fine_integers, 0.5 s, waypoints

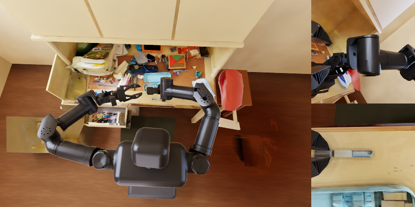R 457 -72 14, 0 -1 -100, 100 0 0, 11. L 415 88 286, 30 -95 -9, -75 -18 -64, 41. Camera 27 -21 1231, 30 1 -95, 3 -100 0
45656,-7228,1426,22146,22225,-125,1115,41534,8801,28582,11594,-17289,18231,4106

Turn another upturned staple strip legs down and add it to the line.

45672,-6785,1423,22198,22229,-90,0,41552,8802,28572,11588,-17318,18231,4211
